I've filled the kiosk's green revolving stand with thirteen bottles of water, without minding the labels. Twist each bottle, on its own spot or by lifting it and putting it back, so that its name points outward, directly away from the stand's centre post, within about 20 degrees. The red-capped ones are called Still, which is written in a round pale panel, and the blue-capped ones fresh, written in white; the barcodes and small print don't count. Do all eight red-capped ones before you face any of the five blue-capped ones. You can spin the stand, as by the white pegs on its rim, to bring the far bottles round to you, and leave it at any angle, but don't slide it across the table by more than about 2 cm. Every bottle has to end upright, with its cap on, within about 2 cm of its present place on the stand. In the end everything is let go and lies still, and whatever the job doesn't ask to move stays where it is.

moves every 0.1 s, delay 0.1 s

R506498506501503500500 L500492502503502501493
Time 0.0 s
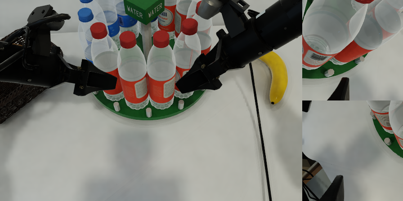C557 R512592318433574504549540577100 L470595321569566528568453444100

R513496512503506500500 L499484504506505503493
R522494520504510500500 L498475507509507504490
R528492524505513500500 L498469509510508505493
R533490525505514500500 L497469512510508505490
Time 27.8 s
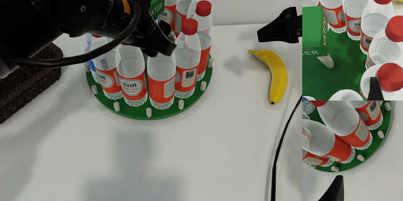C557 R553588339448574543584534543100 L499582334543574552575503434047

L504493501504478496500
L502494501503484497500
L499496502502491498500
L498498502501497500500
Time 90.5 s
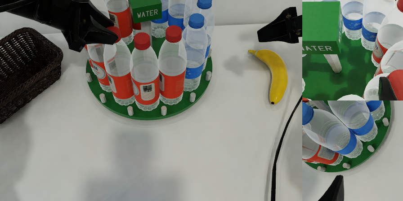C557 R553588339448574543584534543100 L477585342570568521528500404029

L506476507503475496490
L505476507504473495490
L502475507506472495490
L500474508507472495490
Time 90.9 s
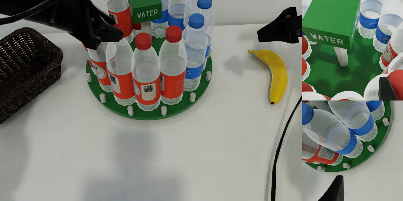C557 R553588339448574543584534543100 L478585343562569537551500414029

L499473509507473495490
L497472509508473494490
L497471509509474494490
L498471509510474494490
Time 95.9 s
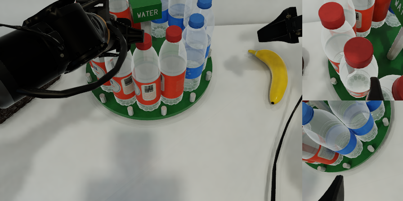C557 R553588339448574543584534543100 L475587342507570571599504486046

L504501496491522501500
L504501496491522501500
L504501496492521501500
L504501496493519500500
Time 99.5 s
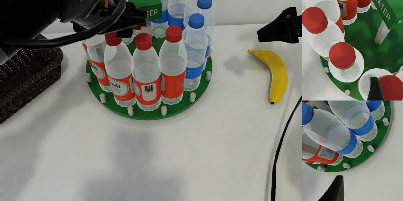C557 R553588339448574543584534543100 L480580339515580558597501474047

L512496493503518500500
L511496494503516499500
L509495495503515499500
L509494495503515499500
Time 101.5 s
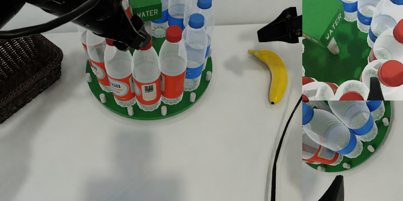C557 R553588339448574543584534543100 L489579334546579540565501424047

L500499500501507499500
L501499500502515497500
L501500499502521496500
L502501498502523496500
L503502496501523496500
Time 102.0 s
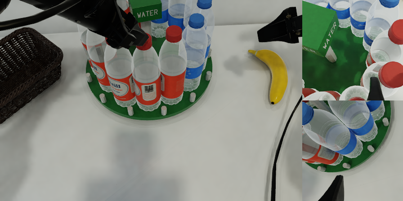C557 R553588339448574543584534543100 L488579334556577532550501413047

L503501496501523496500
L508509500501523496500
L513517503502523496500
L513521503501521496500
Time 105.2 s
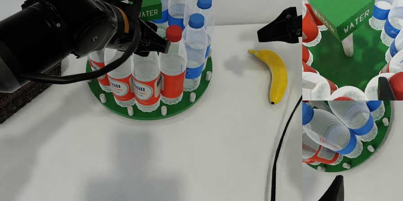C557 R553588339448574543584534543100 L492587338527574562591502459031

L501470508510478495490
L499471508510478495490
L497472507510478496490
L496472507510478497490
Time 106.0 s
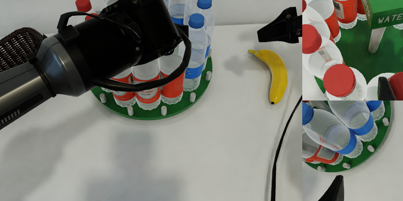C557 R553588339448574543584534543100 L491586339494572569600503505031

L497489506509495499490
L497497503506496499517
L496504500503498499517
L497502499502499499511
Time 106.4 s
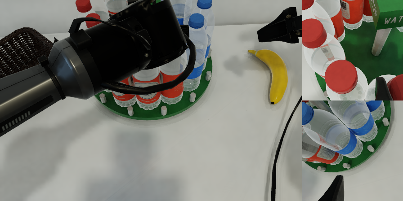C557 R553588339448574543584534543100 L490587339491570571599502511046

L499491499501504500500
L501477500501508499500
L509472500501512499500
L515472500500513499500
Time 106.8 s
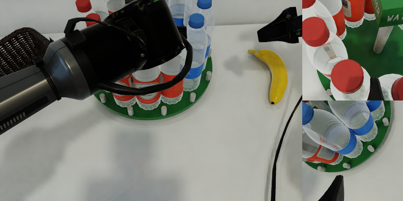C557 R553588339448574543584534543100 L490585338494572570600502506046

L513480500501509499500
L507488500501505500500
L502495500
L501497500
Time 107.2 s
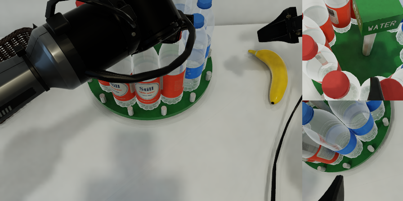C557 R553588339448574543584534543100 L493580338500572569600501499046

L501498501
L501498501
L501498501
L501498501
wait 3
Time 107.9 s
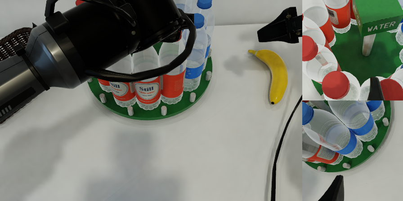C557 R553588339448574543584534543100 L493580338500572570600501499046

L506499500500503500500
L513499500499505500500
L519499499498508500500
L523500497497509500500
L518501496497507499500
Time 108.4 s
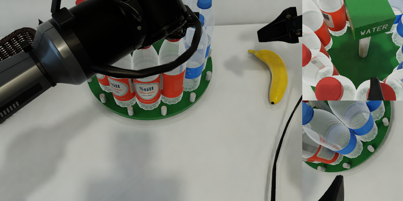C557 R553588339448574543584534543100 L497579339503572569600503493046

L516501496498506499500
L515502497498506499500
L515501497498506499500
L513501497498505499500
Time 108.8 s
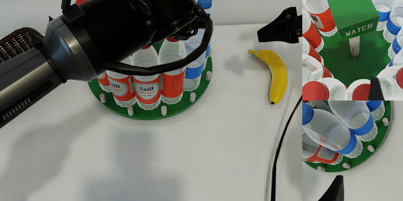C557 R553588339448574543584534543100 L501579338506574567599503487046

L513500497498505498500
L513500497497505498500
L513501497497505498500
L511501497497506499500
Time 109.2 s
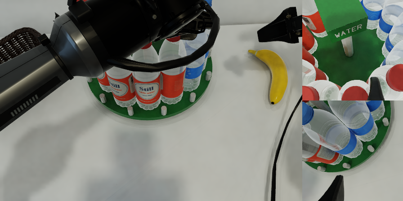C557 R553588339448574543584534543100 L504579338510575566598503483046

L509501497497506499500
L507501497497505499500
L506501498498503498500
L504501499
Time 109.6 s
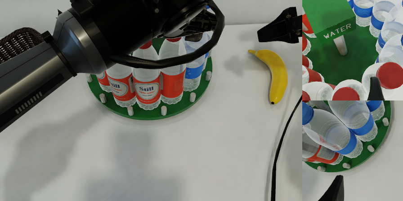C557 R553588339448574543584534543100 L506579337512576563597503477046

L503500500
L502500500
L502500500
L502500500
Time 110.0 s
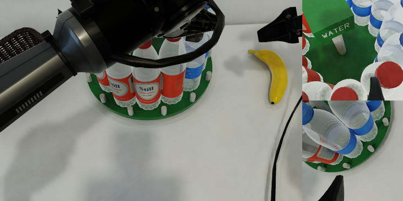C557 R553588339448574543584534543100 L506580337513577563597502477046

hold
hold
hold
hold
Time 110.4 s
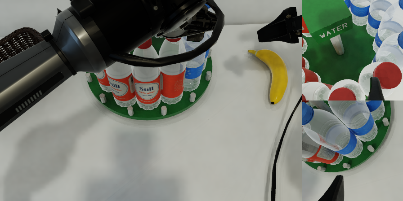C557 R553588339448574543584534543100 L507580337514577563597501477046

hold
L500509506500495500500
L500517513500491500500
L499521514500488500500
L499520513501488501500
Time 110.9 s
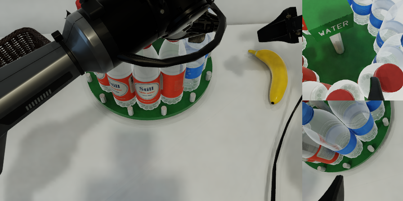C557 R553588339448574543584534543100 L507584339510577562599501483046

L498512508501491501500
L498507504501494501500
L497502502501497501474
L497500501501498501474
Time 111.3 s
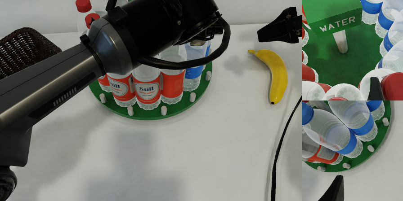C557 R553588339448574543584534543100 L507588342506577563600500490035

L497500500501499501486
L498500500501499501491
L498500500501499501491
L498501500501499501491
L500486504503503501490
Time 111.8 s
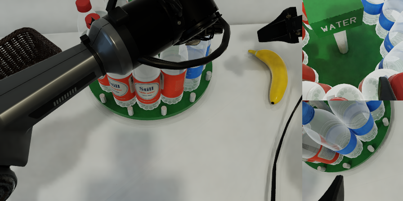C557 R553588339448574543584534543100 L507588342506577564600500491030

L503472509506508500490
L505469508506516500490
L505466507506522499490
L505466507506525497490
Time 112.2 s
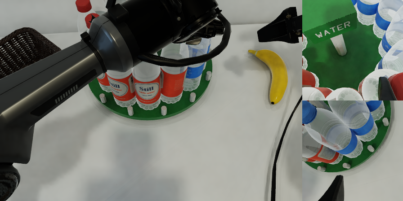C557 R553588339448574543584534543100 L508587343511578561598503479030

L506467505507527496490
L506468503508527495490
L506469502508527495490
L506469501508527494490
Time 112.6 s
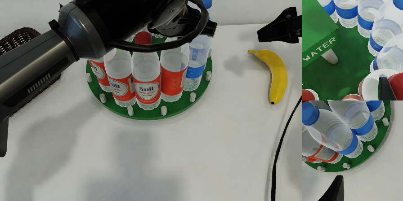C557 R553588339448574543584534543100 L509586343527579555588502453030

L507469500508527494490
L507469500508526494490
L507468499509526494490
L506469499508525493490
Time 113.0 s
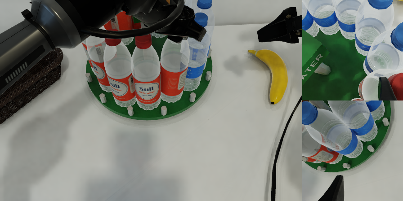C557 R553588339448574543584534543100 L509587343541580544572501431030

L506469499508525493490
L506469498508525493490
L508470496507525493490
L509471496506525493490
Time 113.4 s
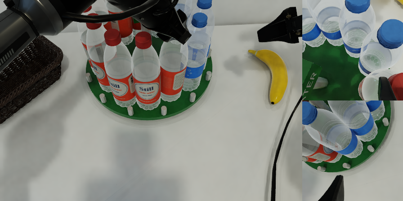C557 R553588339448574543584534543100 L508586342552580531550501414030

L509472496505525493490
L508472496505525493490
L508473496505524493490
L507473496505516493490
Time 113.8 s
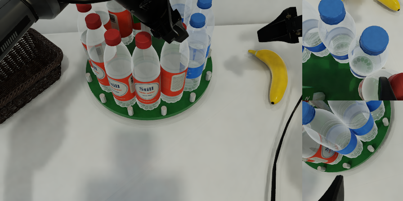C557 R553588339448574543584534543100 L509586341559580515526499403030

L507473496505508493490
L507482497505507493490
L506489498504509493490
L506489498504508493490
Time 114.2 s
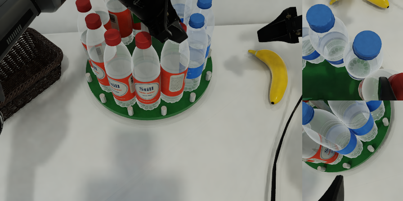C557 R553588339448574543584534543100 L509587340560579510516499401030

L504492498503506495518
L503494497502504496518
L502497496501503497512
L500501496500502499500
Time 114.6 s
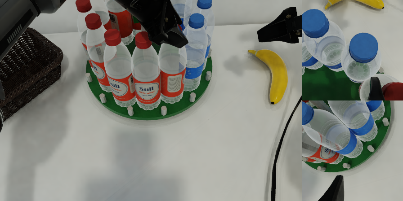C557 R553588339448574543584534543100 L509587340562578508512500401047

L500502497
L501499498
L498496499501495498500
L496494499501488498500
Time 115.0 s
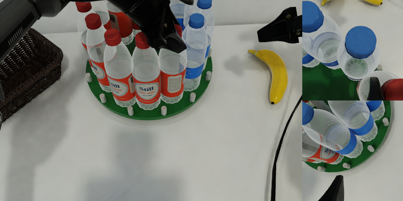C557 R553588339448574543584534543100 L508590339561579507512500401047

L496493500501487497500
L498494501502483498500
L501494500501480498500
L503495500501477498500
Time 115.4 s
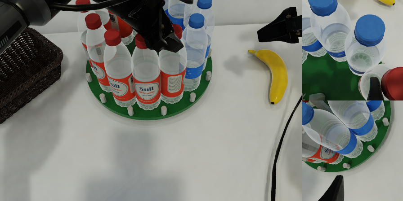C557 R553588339448574543584534543100 L506589340558579519531501405047

L503494501501476497500
L502494502501476497500
L501494502501476497500
L501494502501475498500
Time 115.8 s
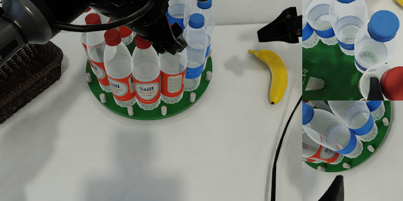C557 R553588339448574543584534543100 L507589340551579535555501417047

L501494501502475498500
L501494501502475497500
L501494502502475497500
L500495501501475498500
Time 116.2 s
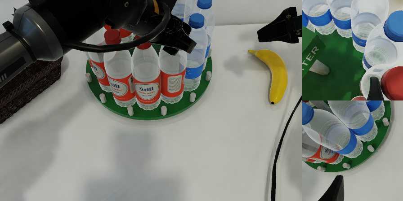C557 R553588339448574543584534543100 L507589340539578549576502435047

L500496501500475498500
L500498500500483499500
L500500500499491500500
hold
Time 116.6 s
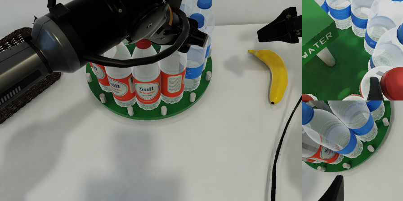C557 R553588339448574543584534543100 L507587341529576558588501453047

hold
hold
hold
hold
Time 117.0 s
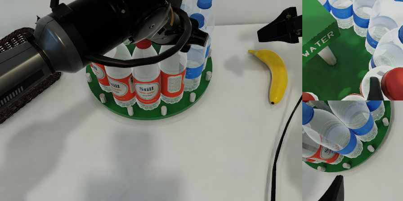C557 R553588339448574543584534543100 L507587341529577557588502453047

hold
hold
hold
hold
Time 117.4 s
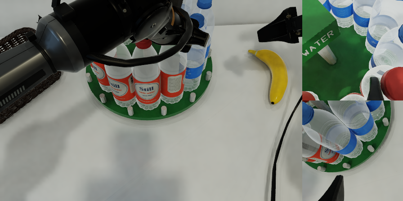C557 R553588339448574543584534543100 L507588340528577557589502454047

L500500500501494499500
L500500501501487499500
L499500501502482499500
L498500502502481499500
L497499502502480499500
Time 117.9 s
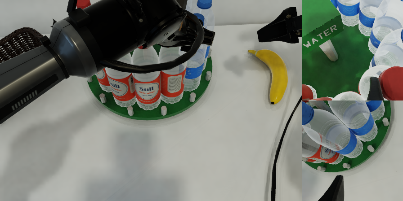C557 R553588339448574543584534543100 L507588340520576562595501468047

L496499503502480499500
L496499502502482500500
L496499502502484500500
L497499503501488500500
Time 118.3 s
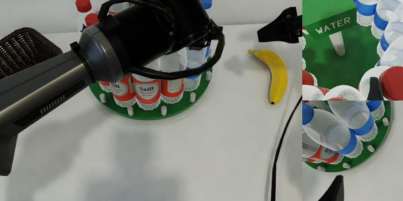C557 R553588339448574543584534543100 L507588341507575566599501488047

L497499505501492500500
L498500504501496501473
L498500503501498501473
L498500502501499501486
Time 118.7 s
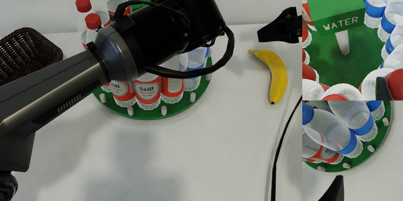C557 R553588339448574543584534543100 L507588342503574567600501495031

L499500501500500501490
L499500501500500501490
L499500501500500501491
L501485505503505500490
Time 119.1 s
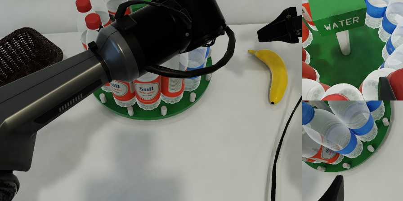C557 R553588339448574543584534543100 L507588342503575567600501495030

L503471510506509500490
L505468509506516499490
L505465508506521497490
L505466507506525496490
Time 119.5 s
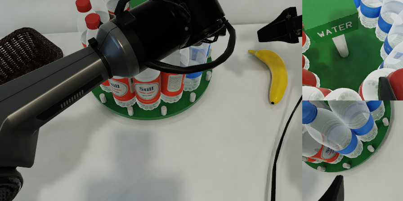C557 R553588339448574543584534543100 L508587343508576564598504483030

L506467505507526495490
L506468503508526494490
L507468502508526493490
L508468501508526492490
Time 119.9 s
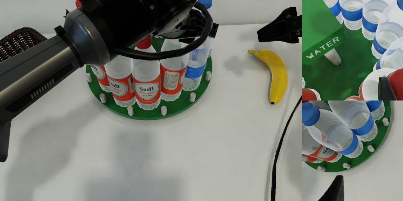C557 R553588339448574543584534543100 L508587344524577559591504458030

L508467500508525492490
L508467499508525492490
L508467499509524492490
L507467498509524492490
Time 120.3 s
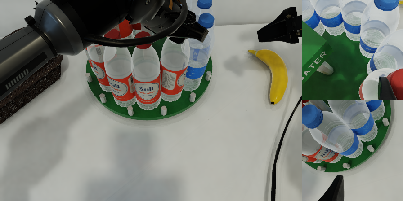C557 R553588339448574543584534543100 L509587343539578549576502435030

L506467499508523491490
L505467499508523491490
L505467499508523492490
L506468498507523492490
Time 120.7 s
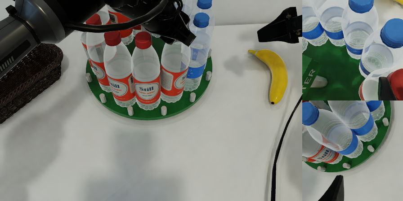C557 R553588339448574543584534543100 L509587342551578536556501417030

L507469498506522492490
L507471498506522492490
L507471498505522492490
L507471497505522492490
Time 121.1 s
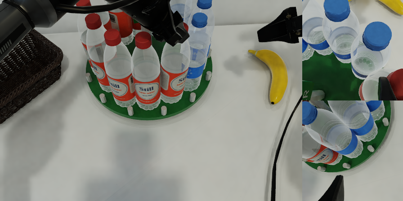C557 R553588339448574543584534543100 L509586341559578520533499405030

L506472497505522492490
L506472497505515491490
L506472497505508491490
L506480498505505492490
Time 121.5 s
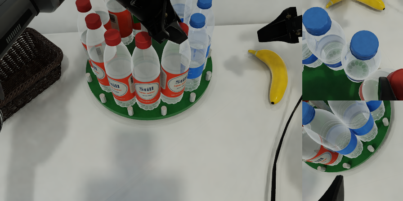C557 R553588339448574543584534543100 L509586340562578507514498401030

L506488499504506492490
L502498498503506495518
L498506497502504497518
L499493497502494497511
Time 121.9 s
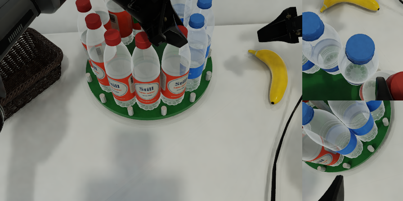C557 R553588339448574543584534543100 L509588339564577504507500400046

L499481499503484496500
L497472507504477494538
L495471513505474494538
L489480523504475495523
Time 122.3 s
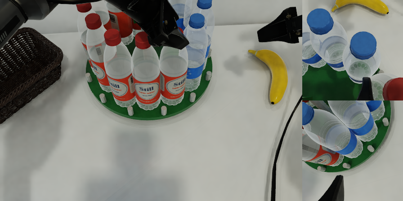C557 R553588339448574543584534543100 L508583341563575519526503404079

L486488528504478496505
L485493527503482496500
L490494518502488496500
L490494516502489496500
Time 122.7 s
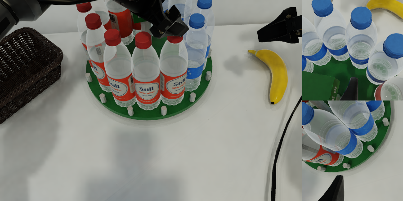C557 R553588339448574543584534543100 L505581348559573534545505411084

L491495515502490497500
L491495515502490497500
L491495513502492497500
L493496512502493497500
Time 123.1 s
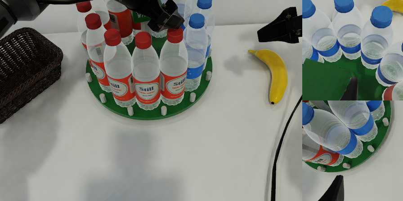C557 R553588339448574543584534543100 L502580352557572540552506415084

L493496511502493497500
L494497511502493498500
L493497511501493498500
L494497510501494498500
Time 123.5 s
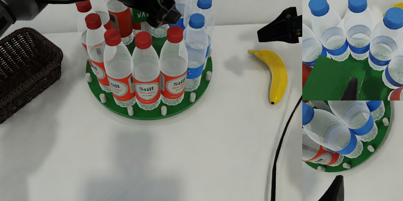C557 R553588339448574543584534543100 L501580354555571544557506418084

L496497508501496497500
L498496506501497497500
L499496505501498498500
L500496504501498498500
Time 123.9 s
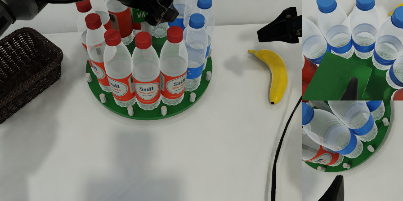C557 R553588339448574543584534543100 L500580355554571545559506419084

L500496504501498498500
L499497503
L499497502
L499498501
